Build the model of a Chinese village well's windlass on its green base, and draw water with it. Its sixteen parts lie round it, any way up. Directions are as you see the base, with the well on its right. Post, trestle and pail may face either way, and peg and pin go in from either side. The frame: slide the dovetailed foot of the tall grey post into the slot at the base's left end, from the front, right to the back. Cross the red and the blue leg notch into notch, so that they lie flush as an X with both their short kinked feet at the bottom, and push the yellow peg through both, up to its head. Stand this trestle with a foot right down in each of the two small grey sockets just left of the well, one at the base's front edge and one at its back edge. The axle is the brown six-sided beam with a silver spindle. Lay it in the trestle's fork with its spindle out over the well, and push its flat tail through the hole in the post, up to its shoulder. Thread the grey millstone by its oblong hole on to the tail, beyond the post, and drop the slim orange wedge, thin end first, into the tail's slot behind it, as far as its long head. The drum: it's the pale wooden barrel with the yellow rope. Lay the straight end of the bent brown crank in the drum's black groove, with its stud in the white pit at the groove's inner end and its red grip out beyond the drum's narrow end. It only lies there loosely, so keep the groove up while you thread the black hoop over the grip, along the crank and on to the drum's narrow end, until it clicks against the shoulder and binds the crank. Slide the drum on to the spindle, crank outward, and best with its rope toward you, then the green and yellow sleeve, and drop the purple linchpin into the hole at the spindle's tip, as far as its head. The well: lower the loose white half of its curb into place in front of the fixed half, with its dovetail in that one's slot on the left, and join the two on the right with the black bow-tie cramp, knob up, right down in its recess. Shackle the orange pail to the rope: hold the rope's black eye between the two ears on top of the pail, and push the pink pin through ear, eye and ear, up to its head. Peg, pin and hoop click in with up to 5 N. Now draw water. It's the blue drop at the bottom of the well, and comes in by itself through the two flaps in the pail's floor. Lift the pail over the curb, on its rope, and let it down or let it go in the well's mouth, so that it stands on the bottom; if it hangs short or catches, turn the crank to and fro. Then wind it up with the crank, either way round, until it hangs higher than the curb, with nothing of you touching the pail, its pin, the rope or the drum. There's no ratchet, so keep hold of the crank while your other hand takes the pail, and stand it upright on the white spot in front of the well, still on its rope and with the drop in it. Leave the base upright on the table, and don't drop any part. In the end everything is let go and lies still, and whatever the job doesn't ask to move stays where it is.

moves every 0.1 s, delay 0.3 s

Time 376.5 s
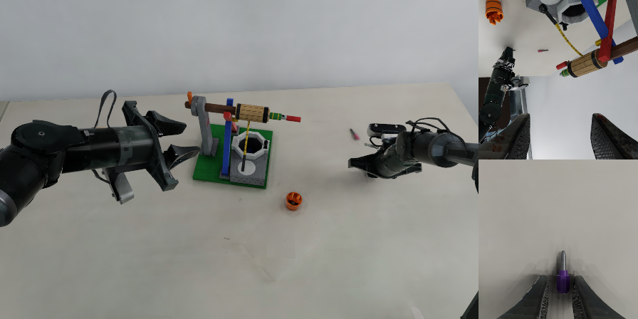C556 R586678362504594535600499491021 L477610337568553550451483585048

R501497504
R501498503
hold
hold
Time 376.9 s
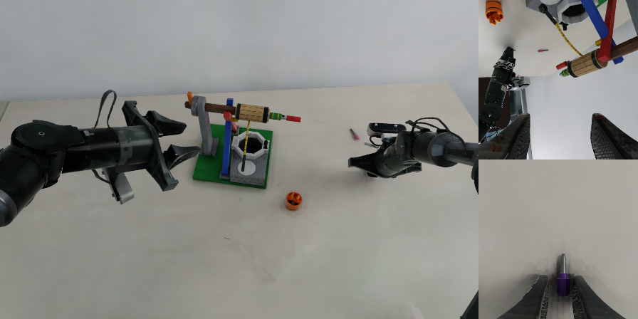C556 R587677363504593535600499491021 L477610337568553550451483585048

hold
R500500500500499500480
R500500499500499500480
R500500499500499500493
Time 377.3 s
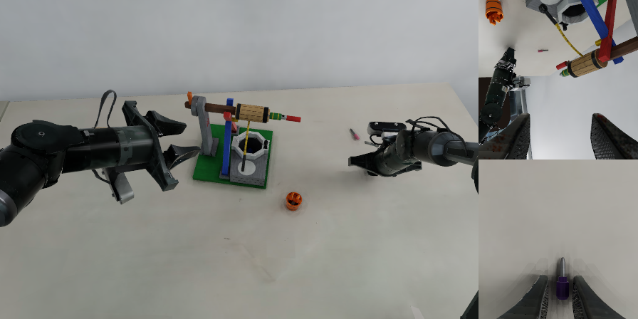C556 R587677364505593536600499491021 L477610337568553550451483585048

R499500500500500500493
R499500500500500500493
hold
hold
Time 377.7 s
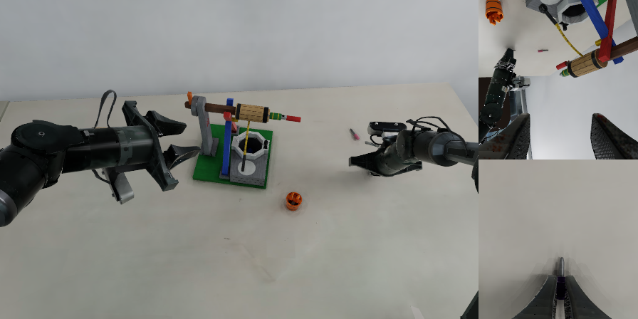C556 R587677364505593536600498491008 L477610337568553550451483585048

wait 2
R499490500
R499480501
R495466501500504503493
R492456501500507506493
R486459499499512511493
R481467498499516514493
R478478498498518516493
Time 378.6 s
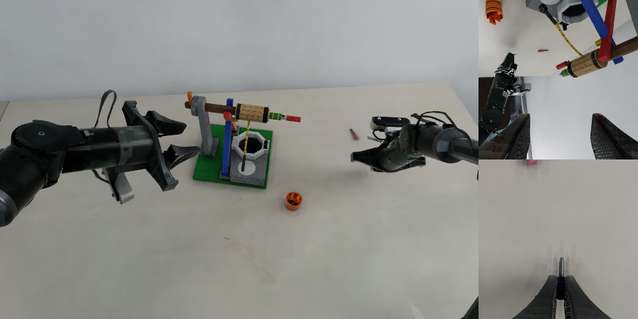C556 R587669365504593536599500488008 L477610337568553550451483585048

R476484498498519517493
R476487499498519517493
R476488500498518517493
R476488501497518517493
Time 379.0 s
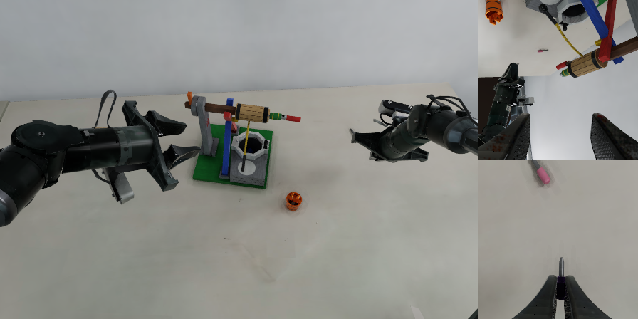C556 R582661365498594535595513472008 L477610337568553550451483585048

R476488501497518517493
R475487501497518517493
R474487501496517518493
R474486501496517518493
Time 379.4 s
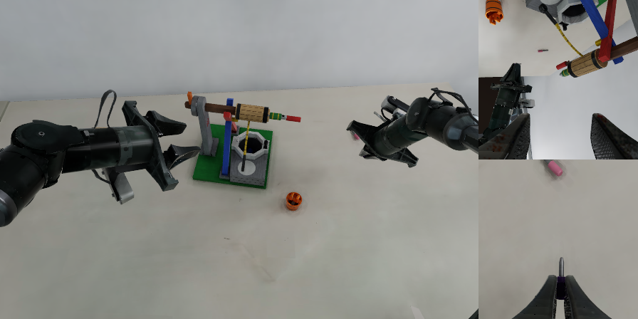C556 R575659365489593534584527453008 L477610337568553550451483585048

R474485501496517518493
R473484501495516518493
R473483501495516519493
R472482502495515519493
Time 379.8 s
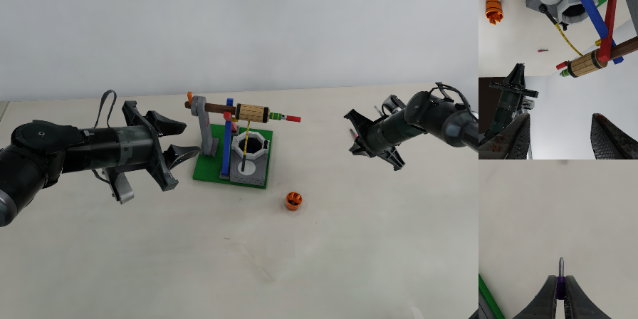C556 R567656365477592533564539434008 L477610337568553550451483585048

R472482501494515519493
R472480501494515519493
R472479501493514520493
R472478501493514520493
